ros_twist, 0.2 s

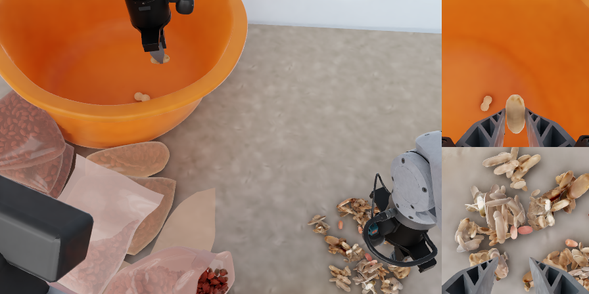R 416 -289 48, 0 0 -100, 69 73 0, 26. L 536 198 192, 1 -7 -100, -88 -48 3, 16. Camera 1 -166 856, 51 23 -83, 41 -91 0

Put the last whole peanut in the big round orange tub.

right_twist: {linear: {x: 0.000, y: 0.000, z: 0.000}, angular: {x: 0.00, y: 0.00, z: 0.00}}
right_gripper: {position: 0.027}
left_twist: {linear: {x: -0.015, y: 0.276, z: -0.350}, angular: {x: 0.13, y: -0.04, z: 0.05}}
left_gripper: {position: 0.011}
